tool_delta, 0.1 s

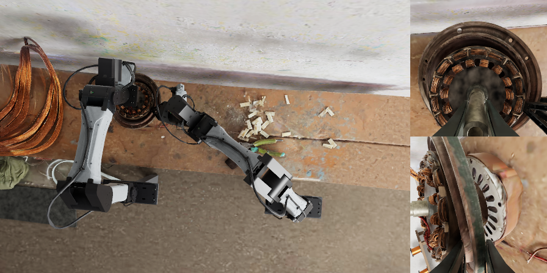R -178 1022 133, -76 60 23, 57 80 -18, 21. L -259 951 183, 4 97 23, 99 0 -15, 16. Camera 1110, -1 100 4, 100 1 0

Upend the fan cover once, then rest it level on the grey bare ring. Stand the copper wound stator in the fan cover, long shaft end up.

R499510503497499501479 L501499514500498500484
